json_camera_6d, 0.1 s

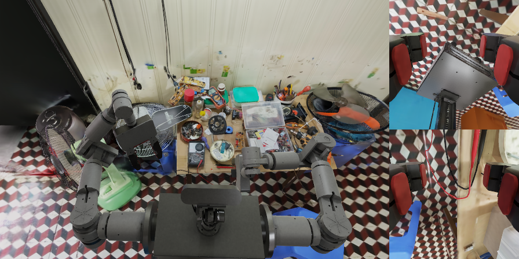R 238 258 1376, 2 20 98, 0 -98 20, 106. L -247 164 1261, 10 65 76, 88 -42 24, 106. Camera 1333, -1 -52 -85
{"right": {"position": [0.238, 0.258, 1.376], "rotation": [-1.000, 0.006, 0.021, -0.002, -0.980, 0.197], "gripper": 0.106}, "left": {"position": [-0.247, 0.164, 1.261], "rotation": [-0.472, -0.638, 0.609, 0.876, -0.417, 0.242], "gripper": 0.106}}

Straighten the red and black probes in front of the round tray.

{"right": {"position": [0.246, 0.238, 1.346], "rotation": [-1.000, -0.004, 0.024, 0.008, -0.981, 0.194], "gripper": 0.106}, "left": {"position": [-0.248, 0.164, 1.261], "rotation": [-0.473, -0.637, 0.609, 0.876, -0.417, 0.244], "gripper": 0.106}}
